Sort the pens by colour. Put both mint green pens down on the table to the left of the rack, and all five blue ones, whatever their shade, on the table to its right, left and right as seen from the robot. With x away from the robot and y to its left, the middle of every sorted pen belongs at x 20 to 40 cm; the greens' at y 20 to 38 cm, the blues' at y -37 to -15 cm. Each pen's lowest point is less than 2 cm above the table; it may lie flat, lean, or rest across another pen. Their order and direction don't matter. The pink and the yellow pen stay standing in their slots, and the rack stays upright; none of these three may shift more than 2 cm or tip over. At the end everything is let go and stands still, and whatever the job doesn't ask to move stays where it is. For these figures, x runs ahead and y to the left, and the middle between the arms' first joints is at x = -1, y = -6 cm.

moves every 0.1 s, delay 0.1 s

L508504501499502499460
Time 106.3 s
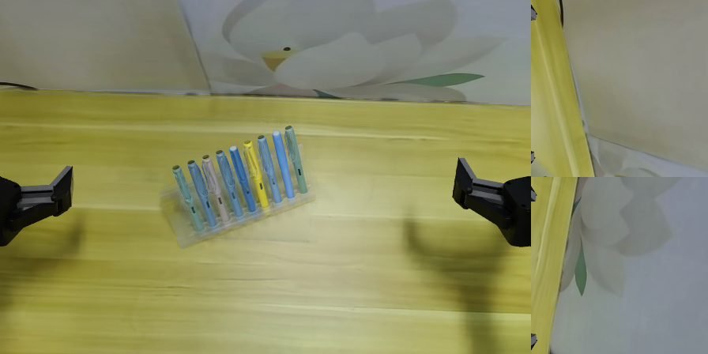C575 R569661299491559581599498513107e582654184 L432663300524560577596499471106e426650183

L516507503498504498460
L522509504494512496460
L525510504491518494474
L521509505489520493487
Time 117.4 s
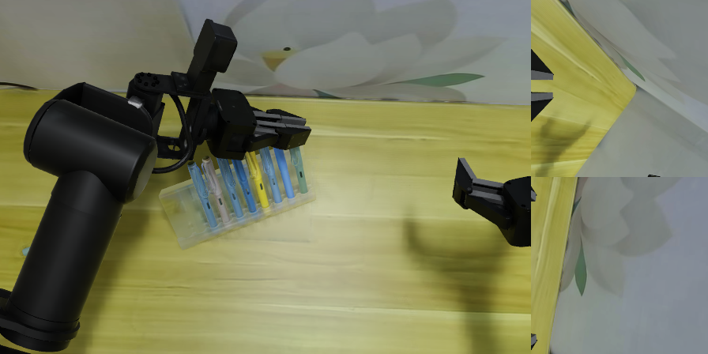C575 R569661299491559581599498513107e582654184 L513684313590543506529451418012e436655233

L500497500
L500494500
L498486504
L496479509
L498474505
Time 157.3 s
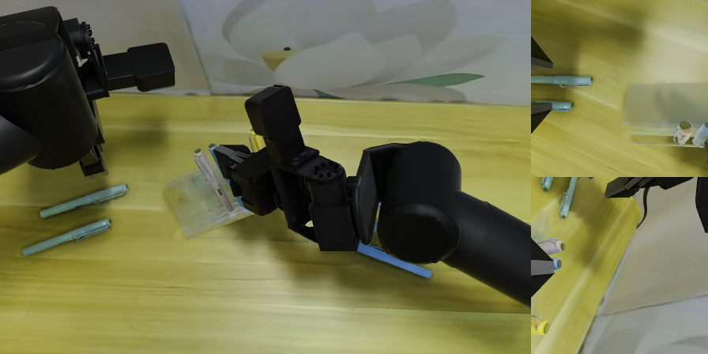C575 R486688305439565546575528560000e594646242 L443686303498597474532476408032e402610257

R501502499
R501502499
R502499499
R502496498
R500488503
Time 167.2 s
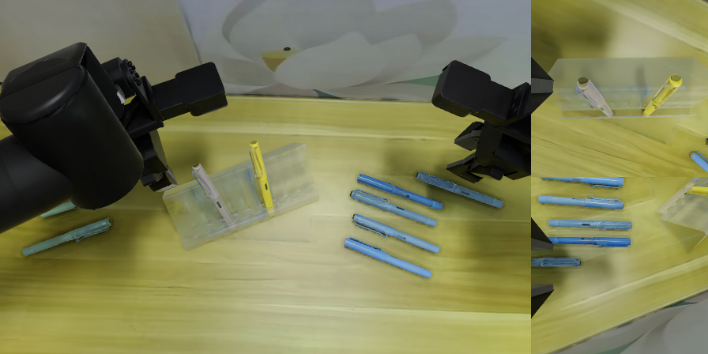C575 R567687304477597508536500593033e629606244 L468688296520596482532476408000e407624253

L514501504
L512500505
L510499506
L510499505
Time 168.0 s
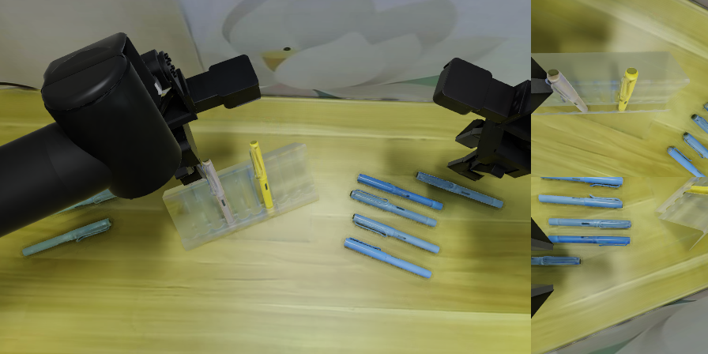C575 R567686304477597509536500593033e629606244 L477689298521596481532475409000e413627258

L495498499
L489497496
L476489491
L468481486
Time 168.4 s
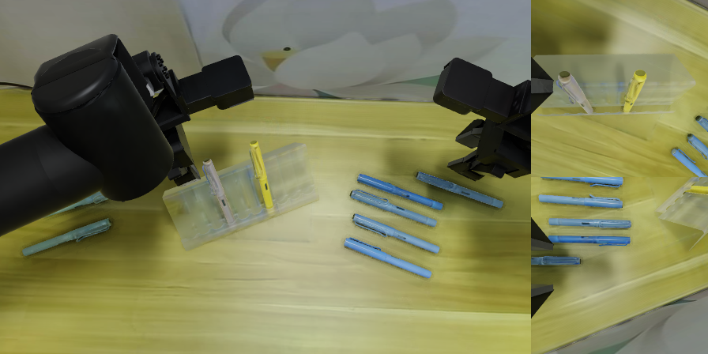C575 R567686304477597509536500593033e629606244 L474688297521596482532476408000e410625256

L468477488
L473477489
L482483493
L489488497
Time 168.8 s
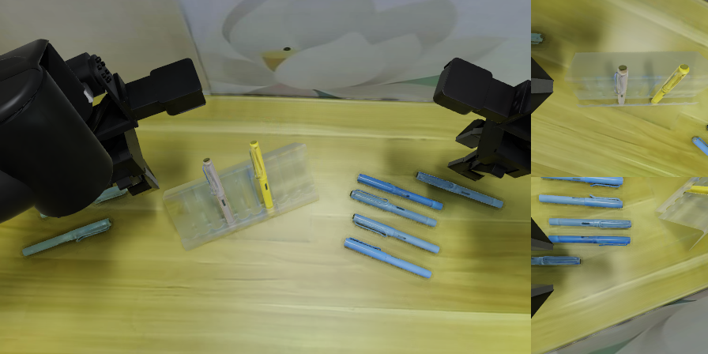C575 R567686304477597509536500593033e629606244 L461680292521596481532475409000e400619250

L496494499
L499497501
hold
hold
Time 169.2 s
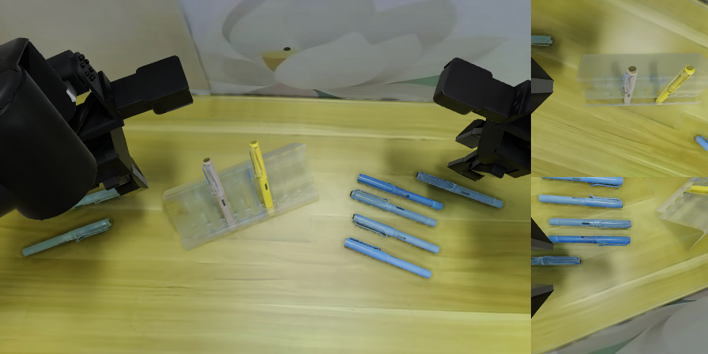C575 R567686304477597509536500593033e629606244 L459677292521596482532476408000e398617249

hold
L501499500500500500533
L500500500500500500533
L501500500500500500526
L501500500500500500508
hold
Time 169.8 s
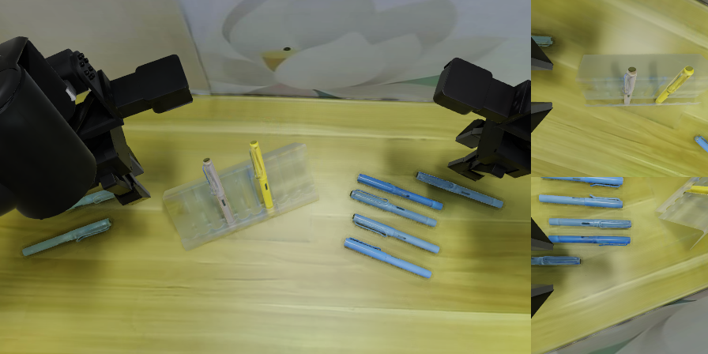C575 R567686304477597509536500593033e629606244 L459677292521596482532476409032e398617249

hold
hold
hold
hold
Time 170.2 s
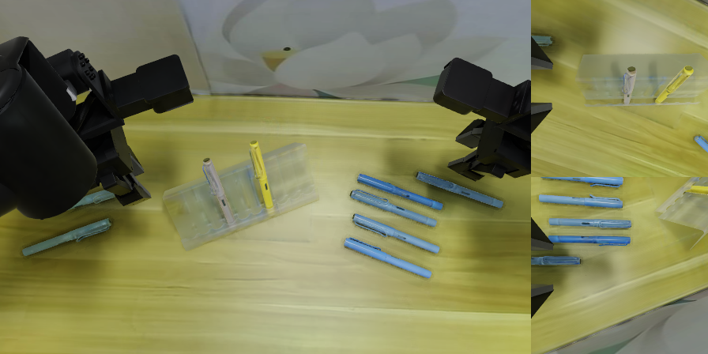C575 R567686304477597509536500593033e629606244 L460677292521596482532476409032e398617249

hold
hold
hold
hold
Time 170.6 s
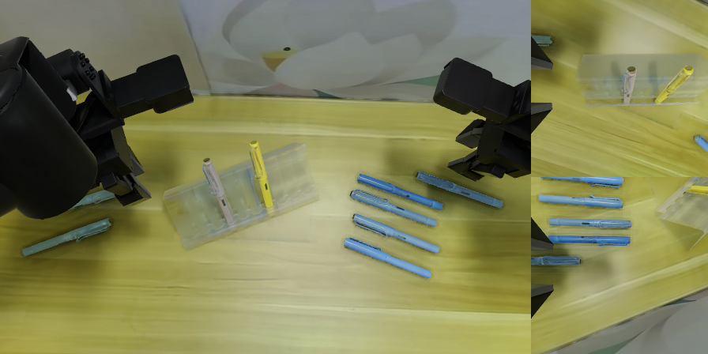C575 R567686304477597509536500593033e629606244 L460677292521596482532476409032e398617249

hold
hold
hold
hold
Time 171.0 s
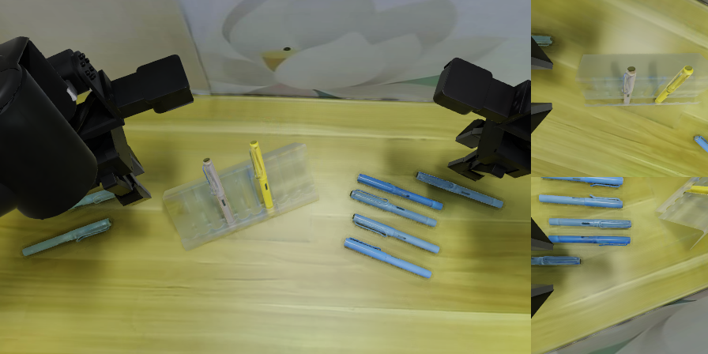C575 R567686304477597509536500593033e629606244 L460677292521596482532476409032e398617249

done
